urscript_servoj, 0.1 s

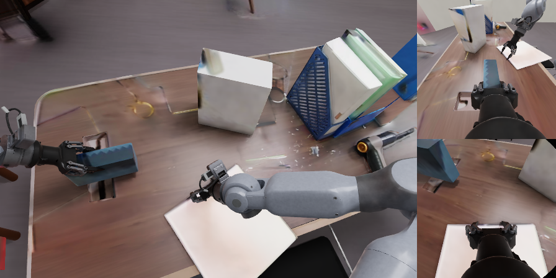R joints 36 47 -98 120 118 -19 35, 414 -80 5, 36 24 -90, 56 -83 0, 90. L joints -19 -12 63 -94 -49 11 55, 464 244 126, 18 -69 -70, -97 -26 1, 55. Camera 152 3 853, 47 -12 -87, -6 -99 11
servoj([0.6268, 0.8124, -1.7122, 2.0870, 2.0594, -0.3369, 0.6105]) # right
rq_move(0) # right
servoj([-0.3290, -0.2108, 1.1080, -1.6443, -0.8522, 0.1983, 0.9672]) # left
rq_move(99) # left

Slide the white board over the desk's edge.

servoj([0.6883, 0.7759, -1.7040, 2.1381, 2.1131, -0.3831, 0.6275]) # right
rq_move(215) # left
